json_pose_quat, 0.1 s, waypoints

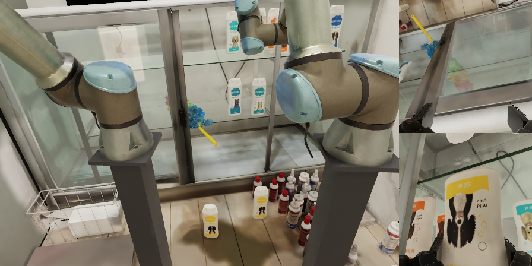R 641 -104 884, 87 -21 -45, 23 97 0, 67. L 374 364 1096, 46 0 -89, 1 100 1, 88. Camera -566 2 1048, 86 14 -48, 12 -99 -6
{"right": {"position": [0.641, -0.104, 0.884], "rotation": [0.521, 0.100, 0.845, -0.063], "gripper": 0.067}, "left": {"position": [0.374, 0.364, 1.096], "rotation": [0.235, 0.004, 0.972, 0.003], "gripper": 0.088}}

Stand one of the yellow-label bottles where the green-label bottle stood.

{"right": {"position": [0.695, -0.118, 0.878], "rotation": [0.520, 0.100, 0.846, -0.063], "gripper": 0.056}}
